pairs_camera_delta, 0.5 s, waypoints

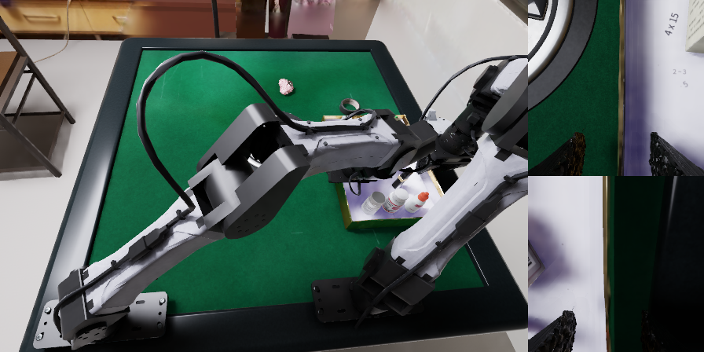R 400 -17 665, -9 56 82, 99 -2 12, 44. L 173 -18 646, -14 2 99, 99 -1 14, 42. Camera 557, 7 -54 -84

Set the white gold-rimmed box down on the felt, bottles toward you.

R: position x=+3 y=-45 z=-75 rotation rx=+0.8 ry=+0.6 rz=-1.0 grip=+1 | L: position x=-17 y=-33 z=-77 rotation rx=+0.2 ry=+0.0 rz=-0.9 grip=+1
